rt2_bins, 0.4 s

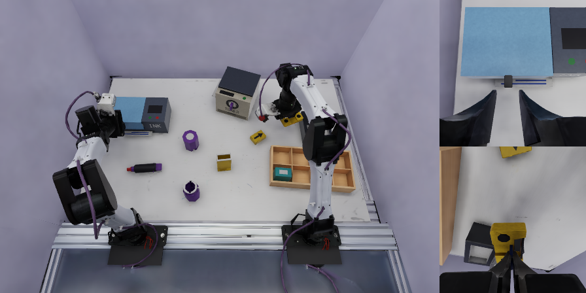R 445 -270 103, 1 -8 -100, 93 36 -2, 4. L 392 412 112, 82 -1 -58, -2 -100 -1, 35. Camera -150 10 957, 47 1 -88, 0 -100 -1

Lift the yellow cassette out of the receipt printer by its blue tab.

0 139 137 111 133 131 138 255 128 128 128 128 128 128 149
